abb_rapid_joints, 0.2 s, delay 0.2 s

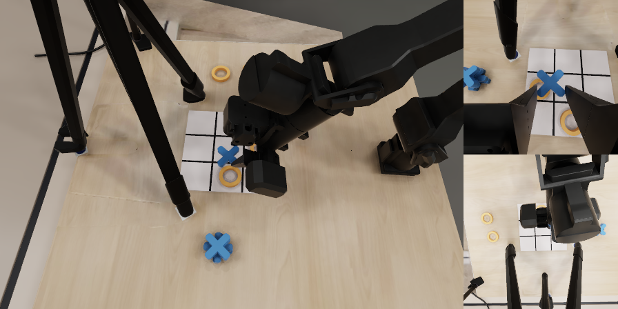R joints 9 73 34 -17 2 3, 303 40 70, 57 5 -82, 8 -100 0, 33. Camera 295 285 544, 3 -46 -89, -100 -7 0
MoveAbsJ [8.8,72.7,34.3,-17.2,2.2,3.4], vmax, fine, tool0;
g_MoveTo 32.5;

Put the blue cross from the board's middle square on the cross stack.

MoveAbsJ [34.4,83.4,44.9,-20.4,15.7,25.2], vmax, fine, tool0;
g_MoveTo 0.0;
